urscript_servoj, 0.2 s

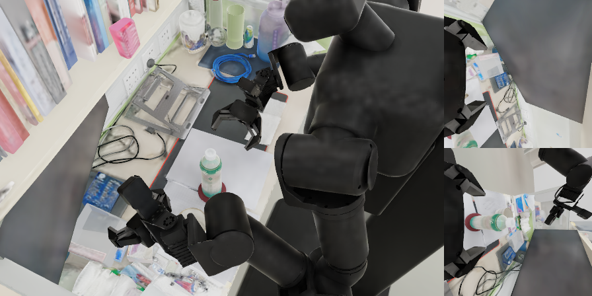R joints 16 -34 28 -129 -3 25 40, 264 16 190, 20 89 -42, 98 -22 0, 107. L joints 22 9 25 -152 -13 70 -51, 362 335 286, 80 -22 -56, -27 -96 -1, 107. Camera 23 588 1094, 23 -51 -83, -91 -41 0
servoj([0.2834, -0.5855, 0.4956, -2.2509, -0.0554, 0.4383, 0.7054]) # right
rq_move(0) # right
servoj([0.3795, 0.1621, 0.4448, -2.6545, -0.2283, 1.2193, -0.8931]) # left
rq_move(0) # left

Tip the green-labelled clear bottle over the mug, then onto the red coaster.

halt
